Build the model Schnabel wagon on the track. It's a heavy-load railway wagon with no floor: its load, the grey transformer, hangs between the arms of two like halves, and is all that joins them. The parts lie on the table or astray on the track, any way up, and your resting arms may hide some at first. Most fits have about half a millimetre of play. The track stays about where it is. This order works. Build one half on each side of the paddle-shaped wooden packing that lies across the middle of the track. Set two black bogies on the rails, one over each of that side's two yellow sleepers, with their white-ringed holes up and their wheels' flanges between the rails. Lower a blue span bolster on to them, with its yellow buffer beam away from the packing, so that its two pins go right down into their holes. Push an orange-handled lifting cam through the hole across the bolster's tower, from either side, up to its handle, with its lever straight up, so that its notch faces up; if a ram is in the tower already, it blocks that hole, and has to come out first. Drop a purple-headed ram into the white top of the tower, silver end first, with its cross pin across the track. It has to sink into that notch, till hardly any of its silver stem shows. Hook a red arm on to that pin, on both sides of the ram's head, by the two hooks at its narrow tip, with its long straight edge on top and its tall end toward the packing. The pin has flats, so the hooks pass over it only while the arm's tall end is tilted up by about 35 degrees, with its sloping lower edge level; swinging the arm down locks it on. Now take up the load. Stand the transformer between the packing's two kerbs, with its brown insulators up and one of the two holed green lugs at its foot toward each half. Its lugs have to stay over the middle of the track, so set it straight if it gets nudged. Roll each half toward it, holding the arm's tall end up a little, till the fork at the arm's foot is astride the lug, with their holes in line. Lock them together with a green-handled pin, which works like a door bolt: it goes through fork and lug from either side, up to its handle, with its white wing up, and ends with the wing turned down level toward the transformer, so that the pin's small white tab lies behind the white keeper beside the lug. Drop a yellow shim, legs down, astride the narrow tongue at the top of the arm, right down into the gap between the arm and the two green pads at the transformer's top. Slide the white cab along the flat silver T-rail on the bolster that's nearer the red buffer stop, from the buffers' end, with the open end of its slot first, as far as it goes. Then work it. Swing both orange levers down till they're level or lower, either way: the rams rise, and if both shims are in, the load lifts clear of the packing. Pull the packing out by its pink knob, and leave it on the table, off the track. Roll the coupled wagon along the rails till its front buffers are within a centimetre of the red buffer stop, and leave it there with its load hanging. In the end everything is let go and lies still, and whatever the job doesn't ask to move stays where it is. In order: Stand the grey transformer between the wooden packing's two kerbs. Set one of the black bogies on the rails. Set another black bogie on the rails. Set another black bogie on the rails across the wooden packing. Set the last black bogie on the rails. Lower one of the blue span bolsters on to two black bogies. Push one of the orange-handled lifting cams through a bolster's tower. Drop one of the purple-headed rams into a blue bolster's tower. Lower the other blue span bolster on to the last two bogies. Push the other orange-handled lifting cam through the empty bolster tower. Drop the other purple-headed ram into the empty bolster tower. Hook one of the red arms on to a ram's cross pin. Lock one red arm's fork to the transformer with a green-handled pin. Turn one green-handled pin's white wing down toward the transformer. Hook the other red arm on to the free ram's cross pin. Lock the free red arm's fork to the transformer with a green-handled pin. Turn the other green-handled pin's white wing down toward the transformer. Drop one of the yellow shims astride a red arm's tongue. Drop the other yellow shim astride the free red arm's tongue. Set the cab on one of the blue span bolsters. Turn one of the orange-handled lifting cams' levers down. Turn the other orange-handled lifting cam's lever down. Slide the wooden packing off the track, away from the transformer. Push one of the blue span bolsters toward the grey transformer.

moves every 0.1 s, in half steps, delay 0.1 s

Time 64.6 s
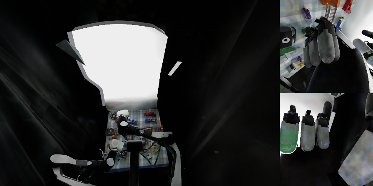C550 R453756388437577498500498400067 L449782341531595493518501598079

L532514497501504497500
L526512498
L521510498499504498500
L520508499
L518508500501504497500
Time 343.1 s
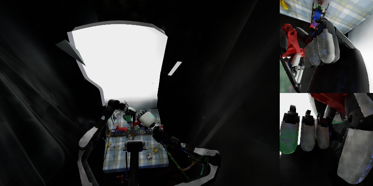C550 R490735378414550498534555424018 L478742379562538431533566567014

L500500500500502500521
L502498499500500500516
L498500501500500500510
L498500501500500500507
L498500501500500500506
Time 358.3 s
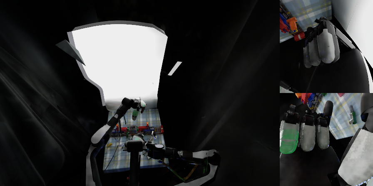C550 R496760351511599513594494467056 L487746402521584450552534578090

R450540453526486485507
R445546452522488496506
R443556457517490503505
R442564464511492508505
R448562472508496507500
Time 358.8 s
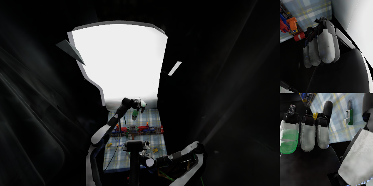C550 R486771343513594531596496471059 L487746402521584450552534578090

R469540482504498504500
R472534485
R474532493
R476534496
R477530494
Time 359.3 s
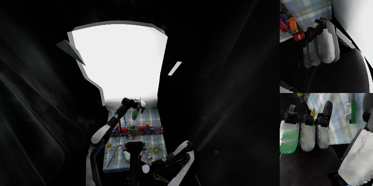C550 R480779341512594533596498472059 L487746402521584450552534578090

R481524494
R486520494499500503500
R488518495
R489516496
R490516498
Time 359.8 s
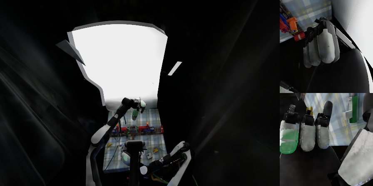C550 R477784341510594533596499472060 L487746402521584450552534578090

R489516496
R494512496
R496506496
hold
hold
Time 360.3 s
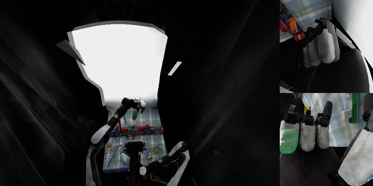C550 R476785340510594533596499472060 L487746402521584450552534578090

hold
R496502487500500500487
R492504475500502500487
R491512469500500500478
R489518470500500500483
R490518476500500500490
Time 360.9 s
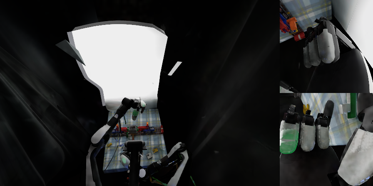C550 R475787336511594533596499471040 L487746402521584450552534578090

R493516486500500500492
R496516493500500500494
R499518498
R500518500
R499516498
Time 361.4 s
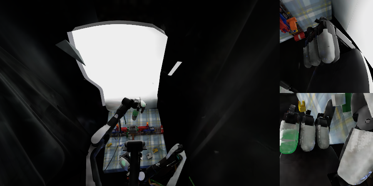C550 R474791335511593534595499470033 L487746402521584450552534578090

R499512498
R499508498
R499504498
R501504497
R501504497
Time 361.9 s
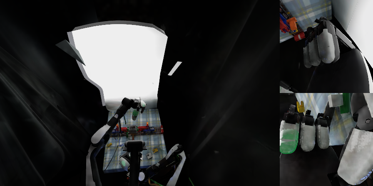C550 R474792335511593534596500470033 L487746402521584450552534578090

R501504497
R501504497
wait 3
R499502498497500499469
R499502498497500499469
R498500501498498501482
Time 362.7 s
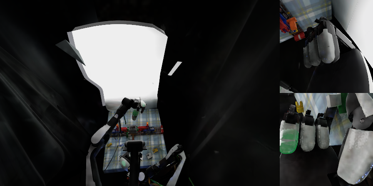C550 R474792335512594533595499470014 L487746402521584450552534578090

R496496502501498502489
R498498501500500500489
R501498502500500500489
hold
hold
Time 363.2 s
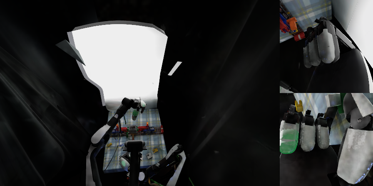C550 R474792334511594533596499471014 L487746402521584450552534578090

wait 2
R501468502 L488500477492488497500
R502438504 L477498453486476494500
R501446506 L473498464489484496500
R509456527507492492490 L474498475489482496500
R520464539507482479490 L479498475486472494500
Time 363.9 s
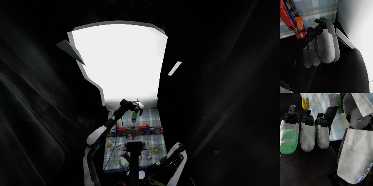C550 R474785334512594532597496474014 L484747395532578447541539582090

R527468554505478475490 L480498470483468493500
R529472562504476476490 L479502470480468492500
R537482569496476479490 L479502472480468492500
R540486576493474486490 L479504475481466494500
R547492586492480502490 L479504475481468494500
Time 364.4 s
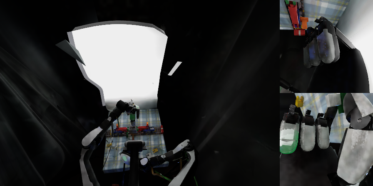C550 R478780345521591537597477501014 L481747388554565447520551584090

R554498590490490516490 L481504476481468494500
R544498565496496511490 L486504485487480497500
R540504563501504515490 L484506486487482497500
R536512563500504527490 L488504481484474495500
R529512548501506524490 L488504486489480496500
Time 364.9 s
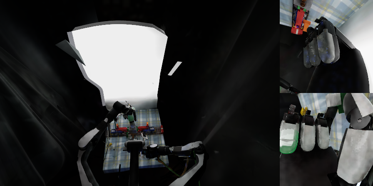C550 R484780360503594535599493510014 L479747384569555454504561579090

R529534546498512514490 L486506485487480496500
R516550541499508507490 L488506481483472493500
R505540524 L484508477479466493500
R496520506 L481508476479468493500
R495502498 L481508476480468492500
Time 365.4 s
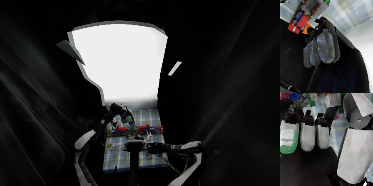C550 R489787368499594533600500502014 L477748379583544465491572569090

R496500500 L481510476480466492500
R498500501 L481510476479466493500
L481512476479468493500
L484512477479468493500
L483512475479468493500
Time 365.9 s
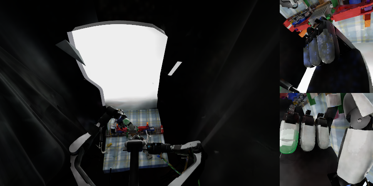C550 R488787368499594533600500503014 L475750375593532485479584550090

L481512476481466494500
L481514476481466494500
L483514475480468492500
L483516475479468493500
L484516477480468492500
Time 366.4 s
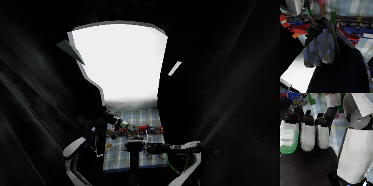C550 R488787368499594533600500503014 L472753370597525509474593527090

L484518477480468492500
L483522475480466492500
L483524475480466492500
L482528473480468492500
L482532473480468492500
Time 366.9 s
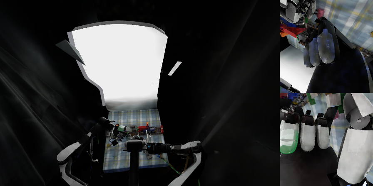C550 R488787368499594533600500503014 L470758365592521534477597503090

L485534479484476495500
L489532483490486498500
L493526490495490498500
L496520491496492497500
L496518493496494497500
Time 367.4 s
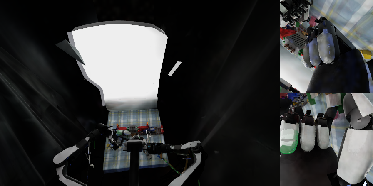C550 R488787368499594533600500503014 L468764361587521544481598492090

L496516493497494499500
L497516495497494499500
L496516493497496499500
L497512495497496499500
L498506496
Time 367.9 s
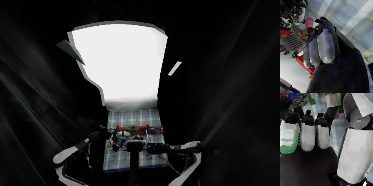C550 R488787368499594533600500503014 L467768360585521548482598489090

hold
hold
hold
R500500500499504503490
R501500502498510505490
R500502500496508504490
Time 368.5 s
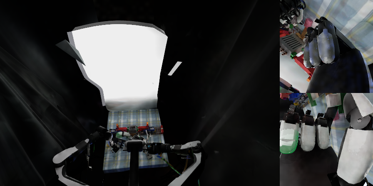C550 R489786369499594535600501500014 L467768360585521548482598489090

R498504496
R498502496
hold
hold
hold
R501498502
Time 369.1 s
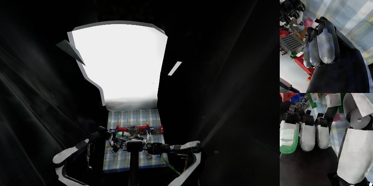C550 R488787369499594533600502499014 L467768360585521548482598488090

R498496505503502501490
R500498509
R500500509
R498500510
R499498512
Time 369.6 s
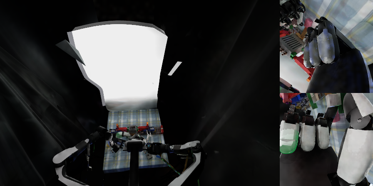C550 R489787370499594533600502498014 L467768360585521548482598488090

R499498507
R498496505
R500498504
R500498504
R500498504
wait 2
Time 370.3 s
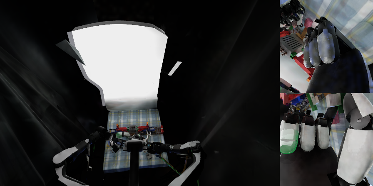C550 R488787371499594534600502498014 L467768360585521548482598488090

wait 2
R500496500
R503494501
R503494501
R502494499
R501494502
